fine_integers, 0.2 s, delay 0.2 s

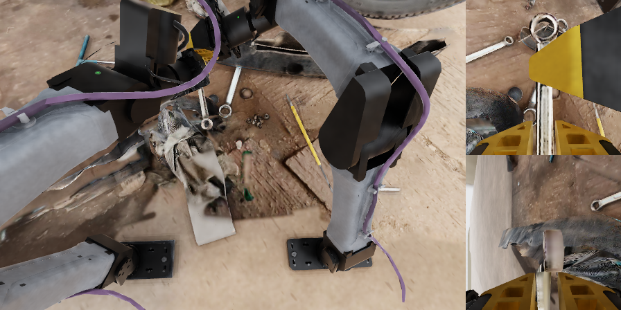R 430 71 222, -6 89 -46, 31 -42 -85, 12. L 382 67 217, 73 -26 -63, 6 -90 44, 12. Camera 59 4 584, 33 -3 -94, -3 -100 2
43005,7060,22216,-20186,-3533,-1372,1216,38176,6732,21674,25133,3218,10671,1231

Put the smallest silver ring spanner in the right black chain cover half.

42849,7050,22086,-20158,-3549,-1259,682,38261,6699,21779,25087,3209,10729,2880
